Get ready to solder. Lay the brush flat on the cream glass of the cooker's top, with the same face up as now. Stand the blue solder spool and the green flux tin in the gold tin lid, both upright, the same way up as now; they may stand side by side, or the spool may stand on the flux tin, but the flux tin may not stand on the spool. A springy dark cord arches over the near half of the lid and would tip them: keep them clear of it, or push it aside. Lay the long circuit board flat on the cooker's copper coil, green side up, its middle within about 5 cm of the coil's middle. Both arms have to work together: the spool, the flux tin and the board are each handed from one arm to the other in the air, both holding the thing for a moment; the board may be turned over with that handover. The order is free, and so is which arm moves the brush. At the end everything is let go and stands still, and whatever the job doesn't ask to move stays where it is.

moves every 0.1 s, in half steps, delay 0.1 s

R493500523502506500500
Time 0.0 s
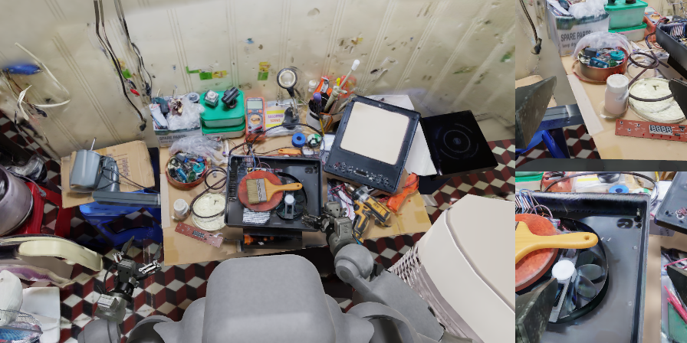C564 R552782358484561578598502518089e625741235 L416777327520527594598505478088e432734175

R484502546502514500500
R473502564504518501500e455572580
R467498573506518501500e456562595
R467498575504516499500
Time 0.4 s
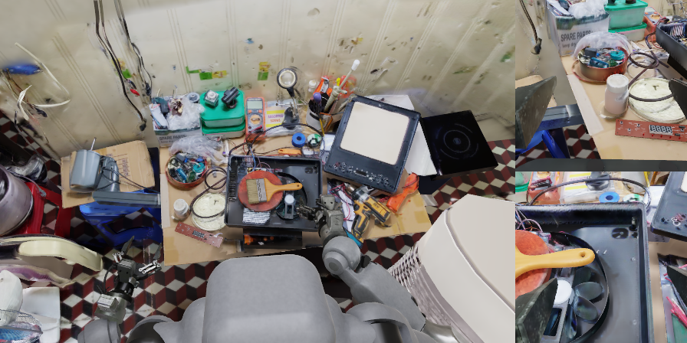C564 R550783366493560580600501508089e618751243 L416777327520527594598505478088e432734175

R465500572504516501500
R465500572504516501500e441544587
R470502571504518501500e450530593
R471500575504518499500
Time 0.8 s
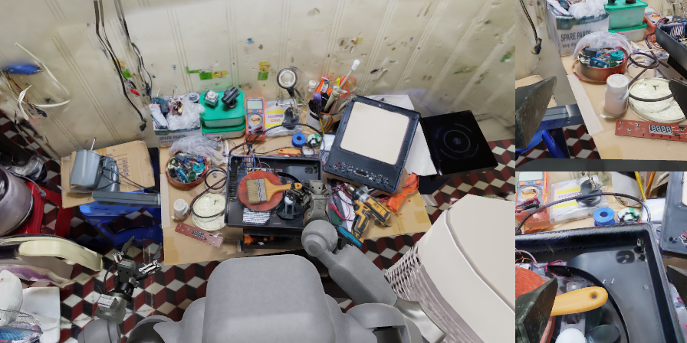C564 R544784380504558582600500495089e606762259 L416777327520527594598505478088e432734175

R469504573504518501500
R471506573502516500500e442514583
R474510572500516502500e450502587
R479508575498516500500
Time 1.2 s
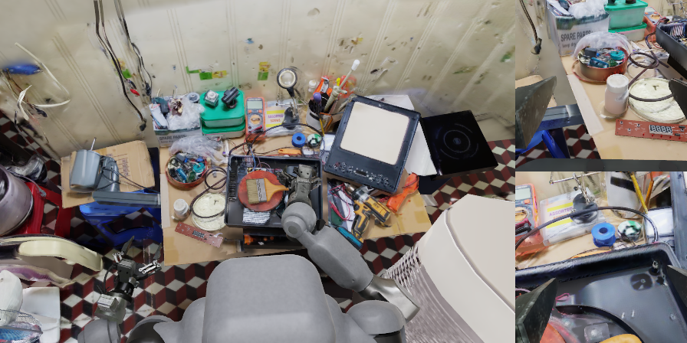C564 R540785393514556581598501482089e594767274 L416777327520527594598505478088e432734175

R480514571496516501500
R484520570493514503500
R489526569491514504500e455484574
R497530569487512503500e466474577
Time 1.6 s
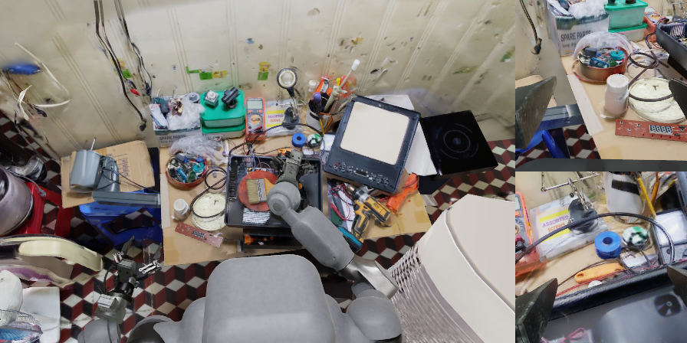C564 R536789407522560577596501472089e582767288 L416777327520527594598505478088e432734175

R503530570485510503500
R508538563481508504478
R512544558476506507478e487458569
R517542553478504507482e501450568
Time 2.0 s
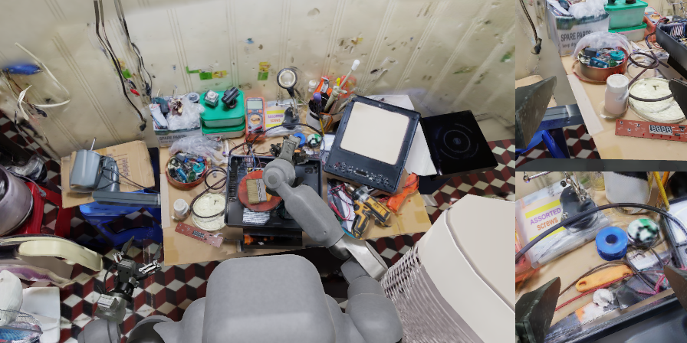C564 R535797418523570567594501466078e576762300 L416777327520527594598505478088e432734175

R524528550483504504494
R518526537485502503500
R508514520491502502500e511466535
R507512516493502503500e519462535
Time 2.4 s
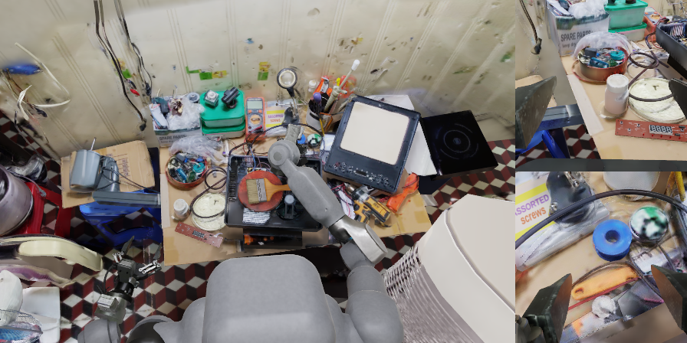C564 R538803426521579558594501465067e575755310 L416777327520527594598505478088e432734175

R512510519494500499500
R512512519492500500500
R505512513493500503500e506470526
R503510513495502503500e512466527
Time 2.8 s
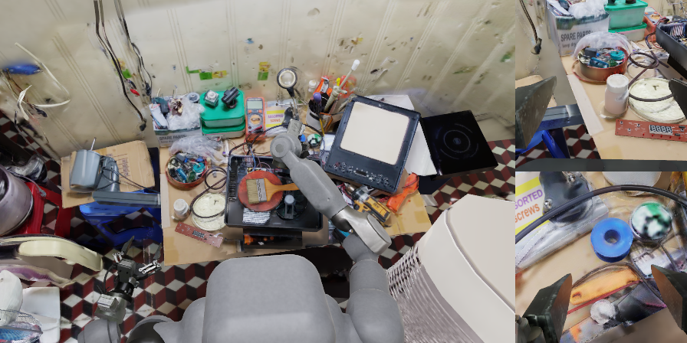C564 R539806429520582553593500464067e577749315 L416777327520527594598505478088e432734175

R511506515496500499500
R509508514494500499500
R506510512494500501500
R498506508e504478517
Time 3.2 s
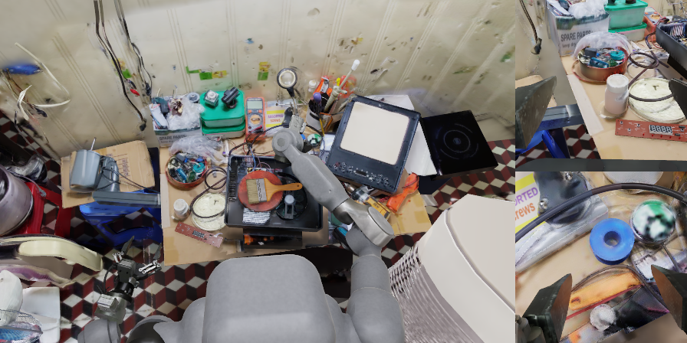C564 R540808431520584550593499464067e578745319 L416777327520527594598505478088e432734175

Re510480512
R505496505
R503498503
hold
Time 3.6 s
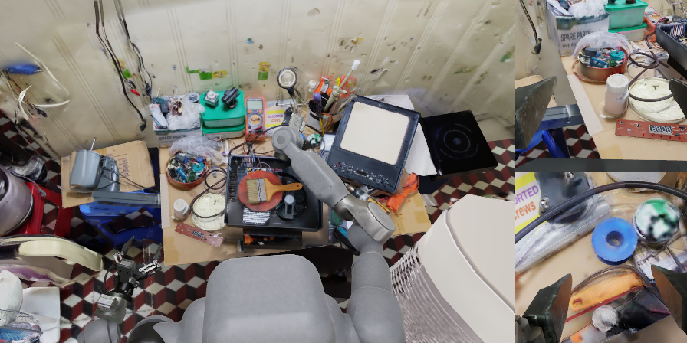C564 R540808432520585549593499464067e578742321 L416777327520527594598505478088e432734175

hold
R510516510500508500500
R516534520500514500500
R518544522500514500500
R514540520500510500500
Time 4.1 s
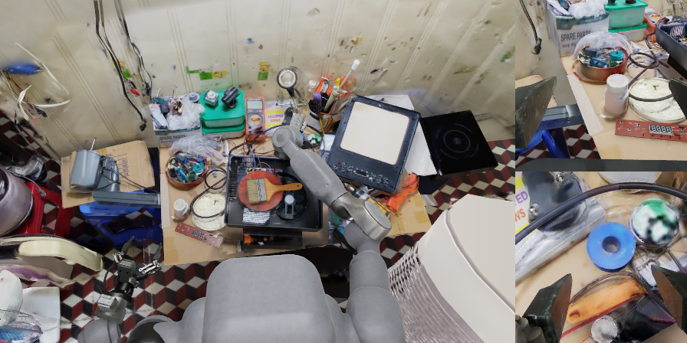C564 R542812434522585549591500459067e575742322 L416777327520527594598505478088e432734175

R515534518500508498500e480482518
R508520510e490480516
R508512510
R504514511
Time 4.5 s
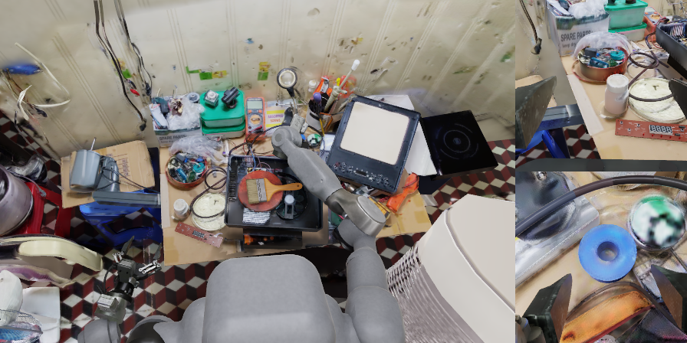C564 R544818437525584548589500455067e572740325 L416777327520527594598505478088e432734175

R504516509
R505514507
R504512509
R504512509
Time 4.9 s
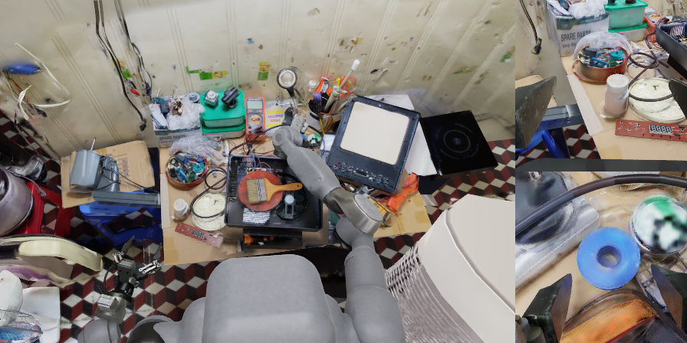C564 R545821439525584548589500455067e570739325 L416777327520527594598505478088e432734175

R503512507e492486510
R501508504e493484511
R503502505498500498474
R503498503500500500474
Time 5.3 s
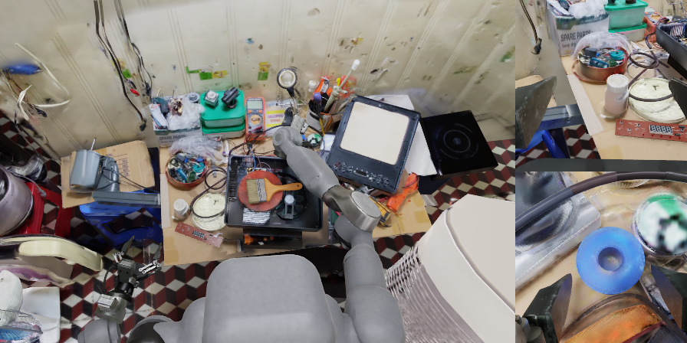C564 R545823440525584547589499454064e569737327 L416777327520527594598505478088e432734175

R498498502500500500480
R498500500500500500489
R496502499500500500489
R498500500500500500489
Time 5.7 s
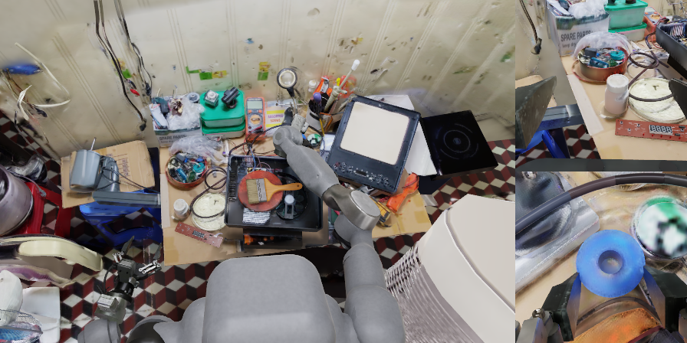C564 R546823440525584547589499454052e569737327 L416777327520527594598505478088e432734175

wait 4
R493474486 L512498509500508502500
R486450472 L523498517499514506500
R481446475 L522498519499514506500
R470448479502492502490 L525498518499514504500e456500515
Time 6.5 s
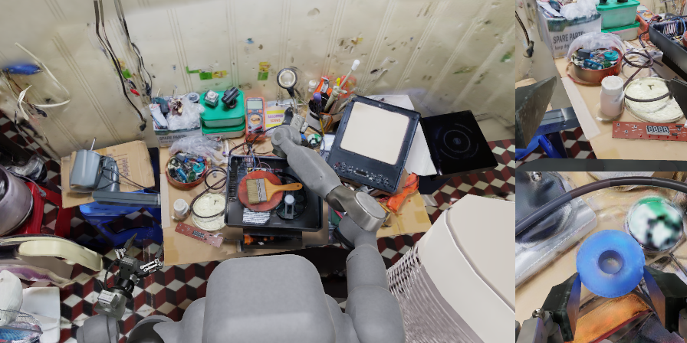C564 R544817437526585547589498454052e572737326 L419777329524528593596507473088e428735177

R464446480502486502490 L528498521499516506500e451502520
R457440480502482500490 L532498523499518506500
R454444484502478500490 L539498529498522508500
R447448488502474500490e529474507 L542498532500526510500
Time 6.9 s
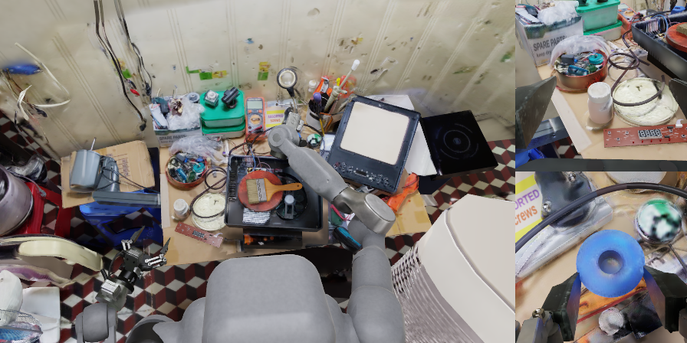C564 R537807432521585549593499463052e578736325 L425776333534530589592510461088e418736181

R447448490502472500490e530466511 L545494535500528510500
R448444493504470499490 L544496534498528510500
R451448483505466497490 L545496537498528510500
R451454473503462497490 L543498536497528512500
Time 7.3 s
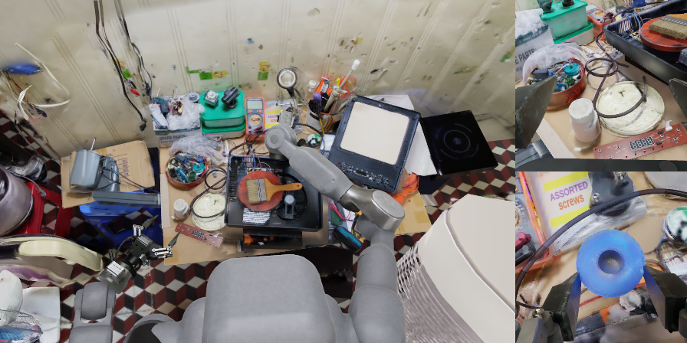C564 R527798429511584553598499482052e584731326 L434775340549533581582516444088e405738191

R456460466503462497490e546454504 L544496534499528512500
R461462465503462495490e550444507 L544496534500526510500
R470466460504460493490 L544498534498526510500
R469470456504460493490 L545498535498528510500
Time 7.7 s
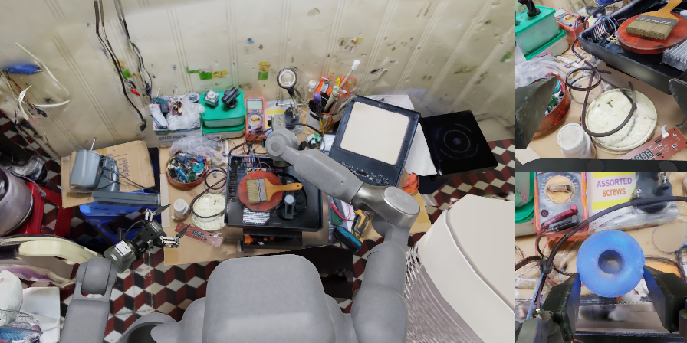C564 R518791422498583555600496509052e591724326 L443774347560538570568521430088e392739206

R472474453504462493490e544450497 L543496536500528510479
R470476450504462493490e541440501 L543496536498528510479
R476476450504462493490 L543496536498526510484
R478478450504462493490 L543494536498526510495
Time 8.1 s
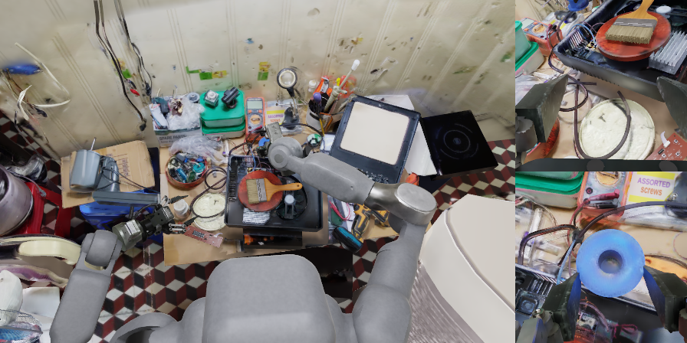C564 R512787413487583554593491536052e599715326 L452774354570544556551524418070e382739224

R476478450504462493490e528418504 L543496536498528510500
R478476450504462491490e521408507 L541496538499528512500
R480476452504462491490 L540496540499526512500
R478478452504462491490 L542494540500526510500
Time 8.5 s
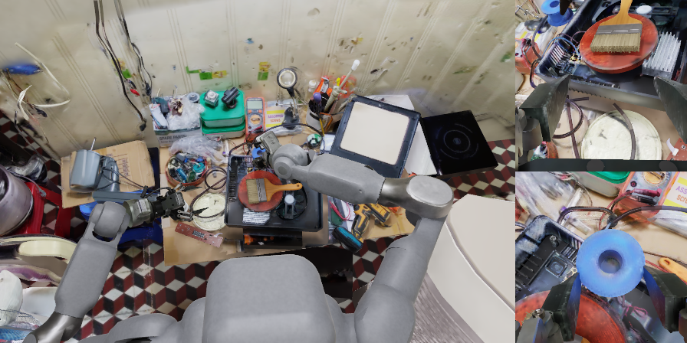C564 R506784403476583551580487559052e604702326 L461773360576550541532526409068e379741244

R478480450504462493490e508428500 L542494540500526508500
R478478450504462493490 L542494540498526510500
R480478451504462491490 L542494540498526510500
R476480450502462492490e496438499 L542492540500526510500
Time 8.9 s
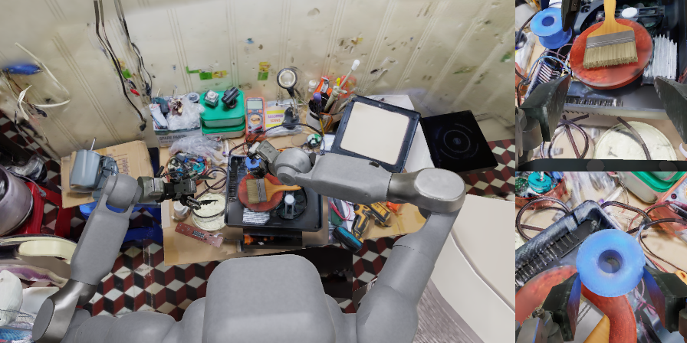C564 R501780393467583545560482578052e605690326 L469772367579556525512526404068e383744264

R478480452501466494490e492434500 L539494537500524508500
R484482464503472495490 L532494532498520508500e514472583
R486486470503476495490 L525498526499516506500e503462568
R492492482503486497490e483452502 L511500517499510504500
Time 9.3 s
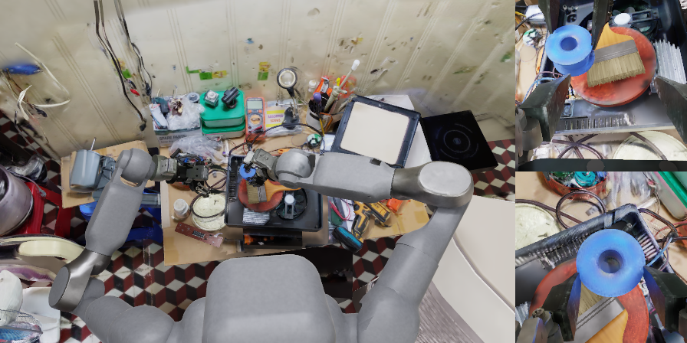C564 R496777384461584537540479589052e604680326 L477771373579561512495526404068e388743282

R491492486502488498490e479446501 L510502510499508504500
R495492487501488496490 L512500511499508504500
R495492487501488496490 L516498512499508504500e499470533
R492492488502490498490e480456500 L512500511499506504500e491464529
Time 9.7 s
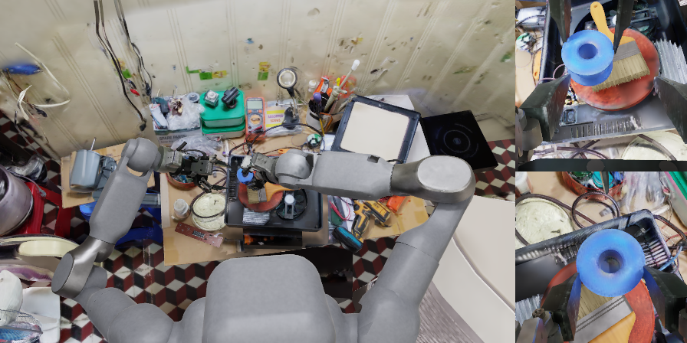C564 R494776381459585534531478592052e601672327 L480771375578562507488525404068e389739289

R493494486500490498490e473446500 L506502510501506504500
R499494487501490496490 L508500508500508502500
R496492489501490496490 L510500508500508502500
R496496491500494498490e478462497 L506500510e494470519
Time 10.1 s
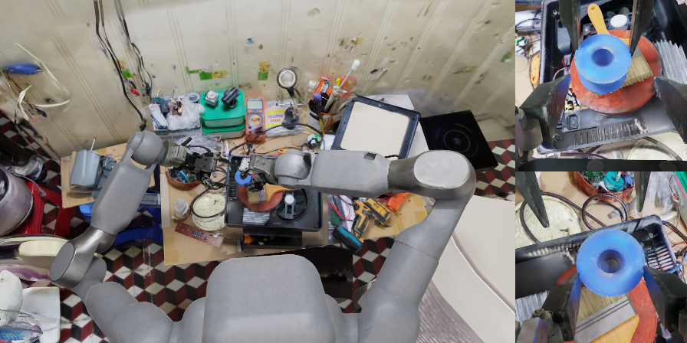C564 R493775378458585532525477594052e598665327 L482771377577564503483525405068e389735294

R497496497e480466500 L501500504e488470510
R506498501 L494504501
hold
hold
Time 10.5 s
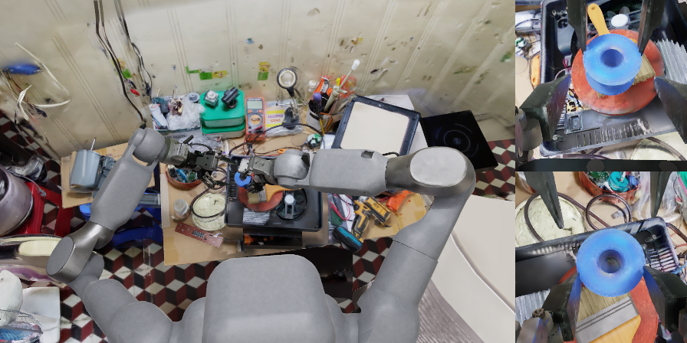C564 R493775377458585531523477595052e595661327 L482771378576565502482525405068e389732296

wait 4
L508510500
L512518501
L513518499
L511516498e498486508
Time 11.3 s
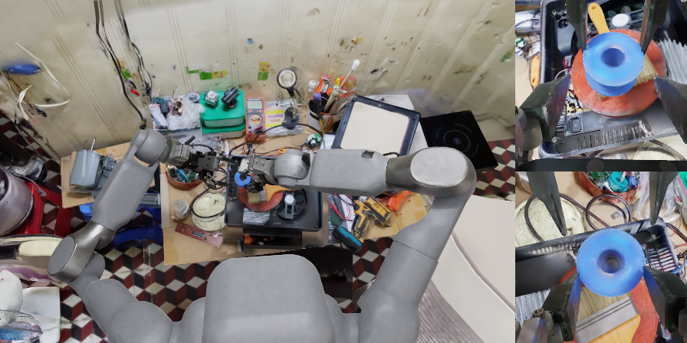C564 R493774377458585531523477594052e595661326 L484772378577564502482525405068e389732296

L513512499e496482509
L509514498
L511510498
L513510499
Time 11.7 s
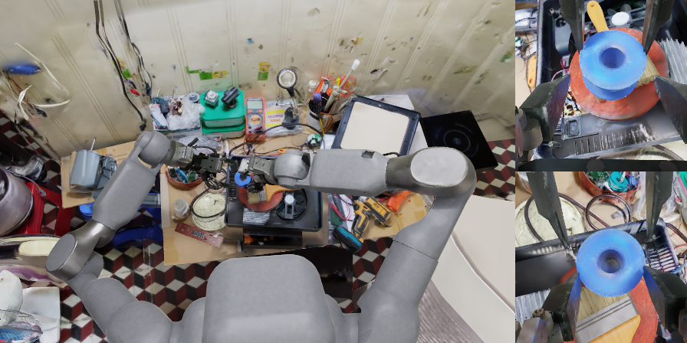C564 R493774377458585531523477594052e595661326 L486775378576564502482525405068e389730297

L513512499e502490509
L507508497498502500472e498488508
L500504498498502502472
L498502502500500502479
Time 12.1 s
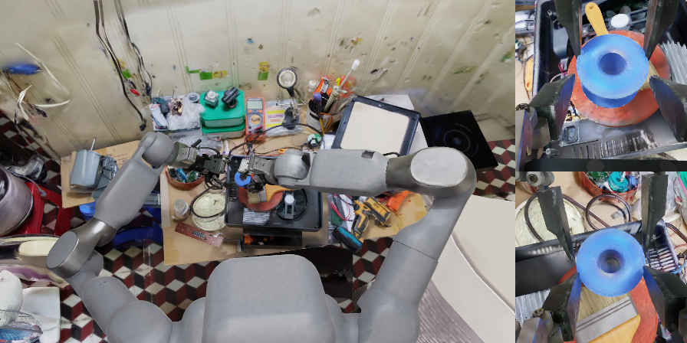C564 R493774377458585531523477594052e595661326 L488776378577564502481525405057e389729298

L500502500500500500489
L500502500500500500489
L500502500500500500489
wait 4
R500500500500500500514
R500498500500500500513
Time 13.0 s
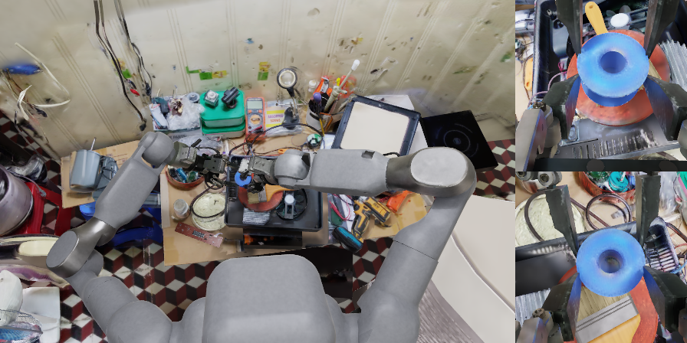C564 R493774377458585531523477594053e595661326 L487776378577564501481525405052e389729298

R500496500500500500511e484474497
Re480468498 L502496498
R517492508502508500500 L495498497498492500490e482488488
R532488513502520502500 L486502497496482499490e474488472
